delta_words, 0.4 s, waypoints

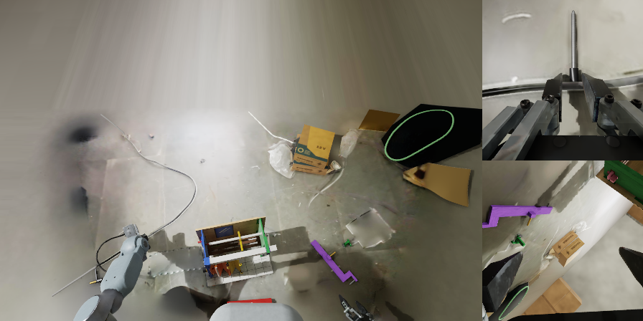R 378 1353 176, -30 49 82, -75 -65 12, 101. L -507 1552 463, -25 89 38, 89 6 46, 21. Camera 1564, -1 87 50, 100 2 0

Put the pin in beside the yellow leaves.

R right 0 tipaway 0 open 1 L left 2 down 2 away 1 tipaway 0 close 21
